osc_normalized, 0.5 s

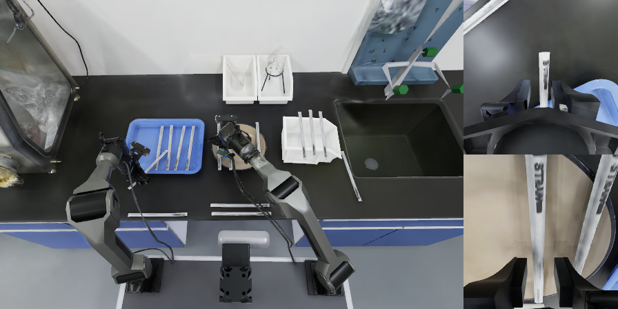R 477 23 69, 40 3 -92, -4 100 1, 28. L 323 366 62, -3 0 -100, 51 86 -2, 26. Camera -82 -7 970, 49 2 -87, 1 -100 -1

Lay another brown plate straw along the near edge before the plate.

[-0.006, -0.006, -0.038, 0.000, 0.002, -0.008, 1.00, 0.001, 0.002, -0.042, -0.003, -0.010, -0.001, 1.00]
